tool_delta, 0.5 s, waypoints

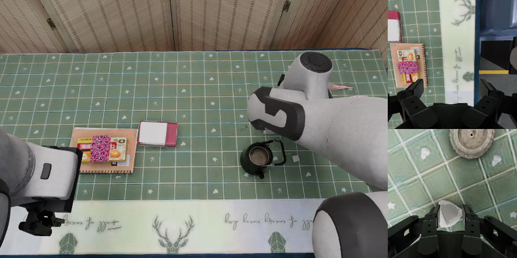R 251 828 377, -3 100 -1, 91 2 -40, 33. L -253 546 101, 0 100 0, -3 0 -100, 85. Camera 853, -1 91 40, 100 1 0

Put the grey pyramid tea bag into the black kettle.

R500500505500500500496
